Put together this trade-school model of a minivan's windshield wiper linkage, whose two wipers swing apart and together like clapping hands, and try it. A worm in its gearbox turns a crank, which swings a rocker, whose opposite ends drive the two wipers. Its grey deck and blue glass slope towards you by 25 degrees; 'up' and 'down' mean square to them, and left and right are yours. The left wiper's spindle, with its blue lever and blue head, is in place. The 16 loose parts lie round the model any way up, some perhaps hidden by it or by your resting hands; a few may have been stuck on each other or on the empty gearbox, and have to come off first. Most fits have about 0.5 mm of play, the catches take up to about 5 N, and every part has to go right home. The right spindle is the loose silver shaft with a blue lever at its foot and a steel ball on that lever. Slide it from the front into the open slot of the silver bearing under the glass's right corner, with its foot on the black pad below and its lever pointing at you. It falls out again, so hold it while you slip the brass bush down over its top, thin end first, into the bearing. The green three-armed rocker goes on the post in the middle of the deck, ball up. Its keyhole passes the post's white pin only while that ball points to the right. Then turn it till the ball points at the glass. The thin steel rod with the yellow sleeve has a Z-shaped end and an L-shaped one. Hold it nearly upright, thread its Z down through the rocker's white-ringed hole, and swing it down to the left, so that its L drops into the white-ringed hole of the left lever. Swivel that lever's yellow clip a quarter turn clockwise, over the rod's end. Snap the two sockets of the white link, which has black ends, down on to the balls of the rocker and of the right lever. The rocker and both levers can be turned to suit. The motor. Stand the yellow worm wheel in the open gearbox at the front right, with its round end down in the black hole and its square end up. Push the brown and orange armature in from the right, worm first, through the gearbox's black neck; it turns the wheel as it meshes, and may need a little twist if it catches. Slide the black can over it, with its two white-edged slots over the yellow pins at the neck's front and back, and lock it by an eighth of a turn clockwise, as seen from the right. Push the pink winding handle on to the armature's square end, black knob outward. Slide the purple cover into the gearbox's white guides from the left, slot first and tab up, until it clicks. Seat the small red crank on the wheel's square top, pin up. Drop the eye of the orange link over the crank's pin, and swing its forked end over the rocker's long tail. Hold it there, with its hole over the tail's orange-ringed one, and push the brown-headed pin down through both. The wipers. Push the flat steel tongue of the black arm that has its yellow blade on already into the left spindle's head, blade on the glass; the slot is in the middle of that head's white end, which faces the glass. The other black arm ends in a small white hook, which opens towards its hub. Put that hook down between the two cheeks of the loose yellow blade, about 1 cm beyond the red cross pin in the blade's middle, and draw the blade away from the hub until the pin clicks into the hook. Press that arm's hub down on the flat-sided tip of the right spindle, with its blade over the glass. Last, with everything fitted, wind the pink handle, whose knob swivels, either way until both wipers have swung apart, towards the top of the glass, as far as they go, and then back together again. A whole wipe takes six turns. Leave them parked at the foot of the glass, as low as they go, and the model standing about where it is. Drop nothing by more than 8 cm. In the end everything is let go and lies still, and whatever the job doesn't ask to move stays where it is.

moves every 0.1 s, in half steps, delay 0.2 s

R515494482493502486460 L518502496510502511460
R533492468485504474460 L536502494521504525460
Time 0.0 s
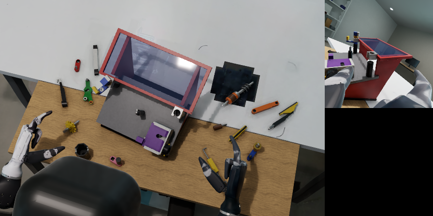C566 R534784348441486579573450546089e524819245 L428783359596505528480444580090e385815268

R544490455481506464475 L544502493526506527478
R541494454481506462493 L546498493528506526500
R541494454481506462500 L542498494530506526500e484496529
R541496454479506463500 L542498494529506524500e473492532
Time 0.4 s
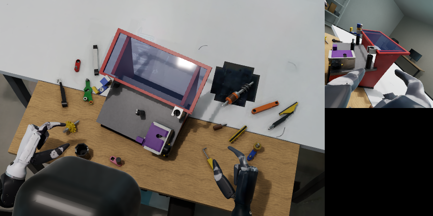C566 R539781342442502581566442548044e530818240 L434785357594518528492432573048e385815270

R541494454479506463500 L540502495529508528500
R541494454479506463500 L540502493529508528500
R541494454479504463500 L536500494530506526500
R541494454479504463500 L536502494530508526500e460480543
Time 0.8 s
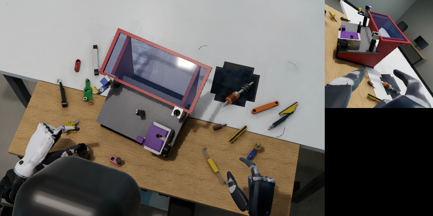C566 R548778332450528582551433554043e544812230 L443787356590532531510418556047e381814275

R543494454479506463500 L536502494530508526500e462480545
R541494454479506463500 L534502495531508528500
R541496454479506463500e547452459 L530500496531508528500
R542496456477506463500e541454461 L530498496530506526500
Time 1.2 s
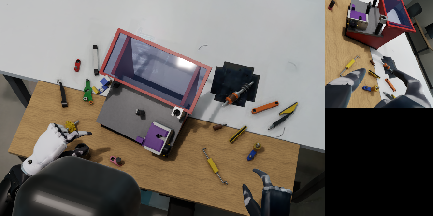C566 R555775325461546580539430559043e555805223 L449789354585540534526412540047e376812281

R523502473485502480500 L530498494532506525500e473480545
R507504489493500492500 L532496493531508523500e468474549
R501506497 L528500495531508528500
R500504500e488514508 L528498495532506525500
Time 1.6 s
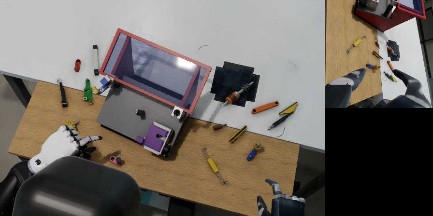C566 R562774318474560575527430566043e562798217 L454791353578548541543412521047e373810287

R502504499e485518511 L527498497531506523500
L528500497532506525500e474470553
L528498495532506525500e468462560
L525498494532508527500
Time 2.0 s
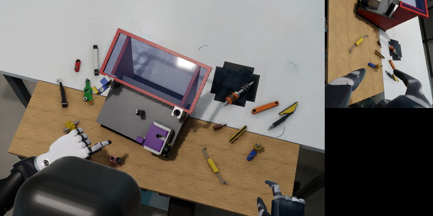C566 R562774317474561575527431567043e561799217 L459794353570553549559420502047e371807294

L524498496532506525500
Re486516515 L524500496532506525500
Re484518516 L526500495532506525500e485466556
R497502503 L526500495532506525500e483460563
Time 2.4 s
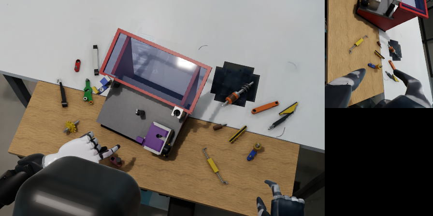C566 R562774317474562574527431567043e560799218 L464795352561553558573433484047e367803302

L522498497532506525500
L524498496532506525500
L524500496532506525500e504472554
L523500494531506523500e503466558
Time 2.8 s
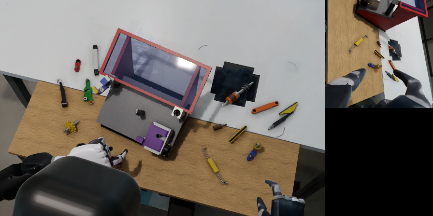C566 R562775318474561575528430566043e558801220 L468798351553551568583453470047e366798311

Re487514513 L522498497534506524500
Re488514515 L523498499534504524500
L523498499533504523500
L522498497531506521500e518468559
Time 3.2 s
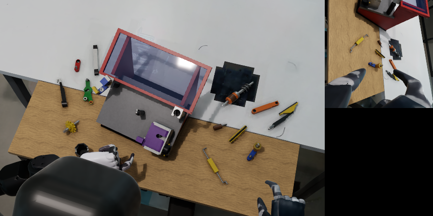C566 R562775317475562575527431567042e558802220 L472800350546545577589477460047e368794320

L525502504522506516500e519464561
L526500514518504511500
L522500520513500506500
Re489510512 L518502515505502502500e514476535
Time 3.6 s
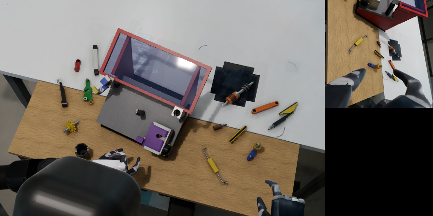C566 R562775318474561575528430566042e557803221 L476802350543537582589496455047e372791328

Re490512514 L511500515e507468538
L506496519
L505498520
L506500517
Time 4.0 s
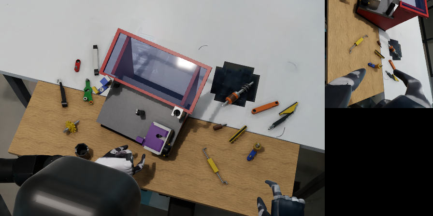C566 R562775318474561575527430566042e556804223 L479804353543535583589500454047e374788333

L507500514e507474527
L505498509e504474524
L503494508
L500494506
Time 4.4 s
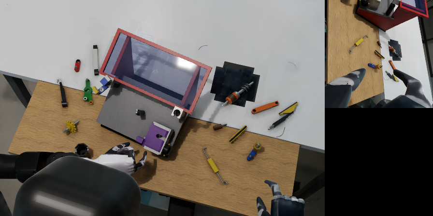C566 R561775318474561575527431567042e556804223 L480805355543535583589499454047e375786335

L499496503
L499496503
L499496503
L499496503
hold
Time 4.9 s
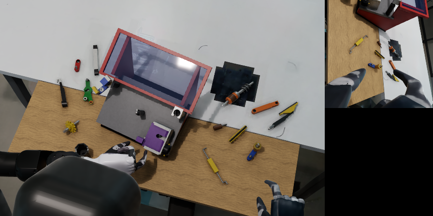C566 R561775318474561575527431567042e555805223 L480804356543535583589500454047e375785337

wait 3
L504502507
L506502513502498499500
L508504516
L509502514e511490513
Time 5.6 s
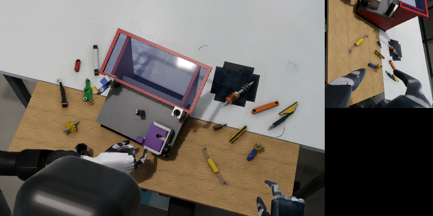C566 R562775318474561575527431567042e555805223 L480804357542535584589500455047e376784337

L509502514e510488516
L509500514
L508502510
L507502508
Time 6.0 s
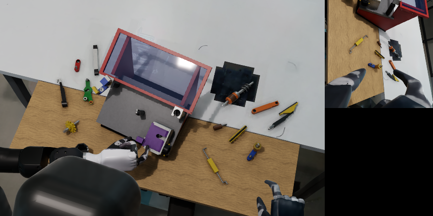C566 R562775318474561575527431567042e555805223 L481805360542534584590500456047e377783339

L508502506
L506502506
L504502507
L504504505500498500477
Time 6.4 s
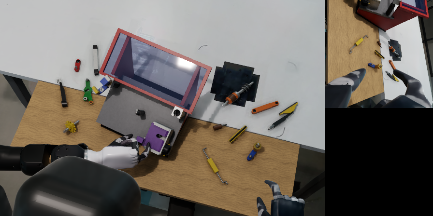C566 R562775318474561575527431567042e555805223 L482805361542533584589500455047e378783340

L503504503500498500477
L501502502500498500493e504496505
Le502494506
hold
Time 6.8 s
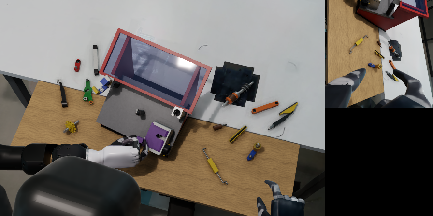C566 R562775318474561575527431567042e555805223 L482805362542533584590500456023e378783340

hold
hold
L500500500500500500478
L500500500500500500478
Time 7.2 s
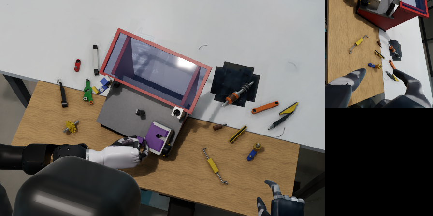C566 R562775318474561575527431567042e555805223 L483805362542533584590500455023e379783341

L501502502501500502486
L500502500500500500486
L500500500500500500486
hold
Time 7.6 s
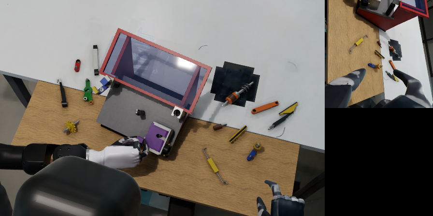C566 R562775318474561575527431567042e555805223 L483805362542533584590500455018e379782341

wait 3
L496500501
L493500504
L491500505
L490500508
L490500508
L489500506
